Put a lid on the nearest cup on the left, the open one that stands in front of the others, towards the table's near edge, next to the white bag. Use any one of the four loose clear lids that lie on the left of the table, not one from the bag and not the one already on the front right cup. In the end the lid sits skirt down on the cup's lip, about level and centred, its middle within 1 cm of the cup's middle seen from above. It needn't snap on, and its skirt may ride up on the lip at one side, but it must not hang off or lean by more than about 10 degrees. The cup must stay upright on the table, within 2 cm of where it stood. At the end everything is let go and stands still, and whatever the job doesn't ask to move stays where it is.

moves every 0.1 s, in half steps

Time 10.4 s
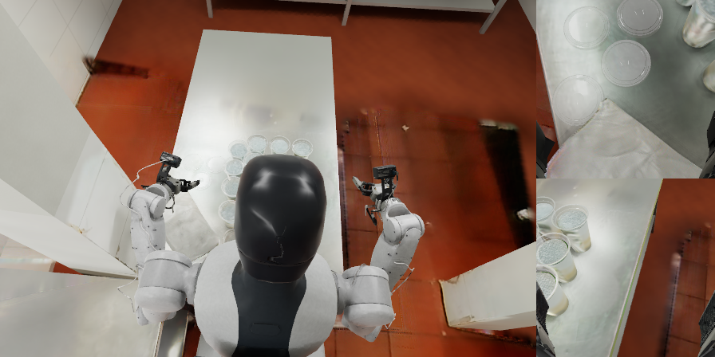C561 R601751397479526594598502522121e587777277 L430778405526558577595501468120e425770286

L504526515491504505489
L508554527480506507490
L508556530480506507493
L507554532482508509500
L507560535480510510500
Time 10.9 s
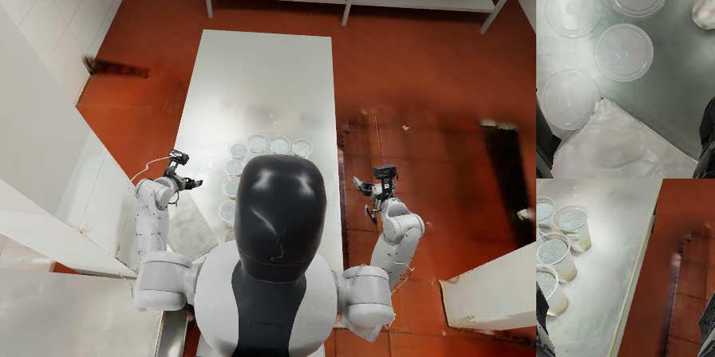C561 R601751397479526594598502522121e587777277 L432791411526571566593501462110e422769295

L507552532483510508500
L507552532483512508500e477480553
L506560534482516509500e476476561
L504550528485514509500
L505548529487514510500
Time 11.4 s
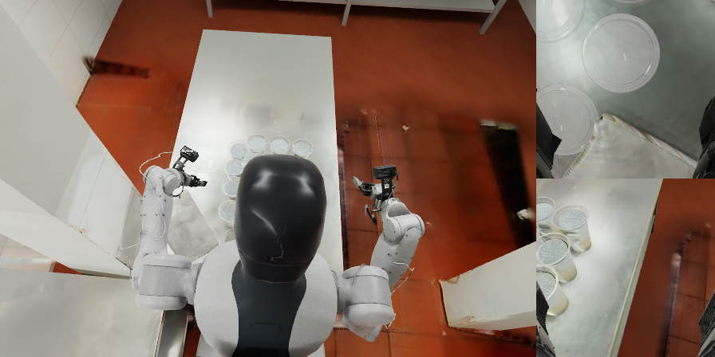C561 R601751397479526594598502522121e587777277 L434805419527581551587501451110e419765308

L505546529489516509500
L504542525488516507500
L499524516494510505500
L498518514496506505500
L497522512495508506500
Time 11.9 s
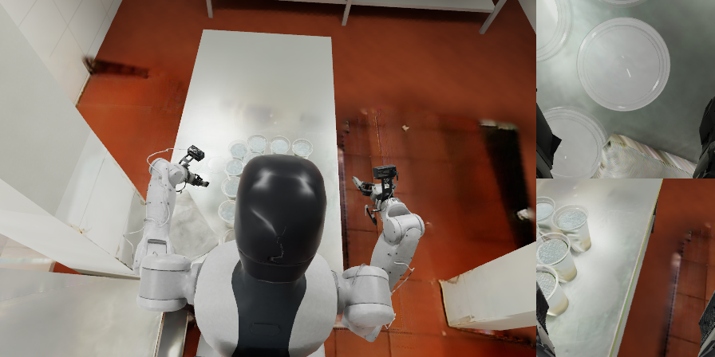C561 R601751397479526594598502522121e587777277 L435813423528586542582502442110e420761318

L501522514495508504500
L501516512497506502500
L502514509497506502500e489484519
L503512508497506502500e488484517
L495512506496504505500
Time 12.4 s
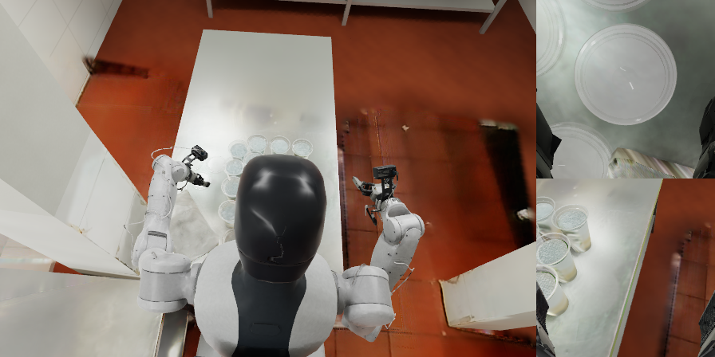C561 R601751397479526594598502522121e587777277 L436817426528588538578502438110e419758323

L498512507497504502500
L500510507498504501500
L501504504
hold
hold
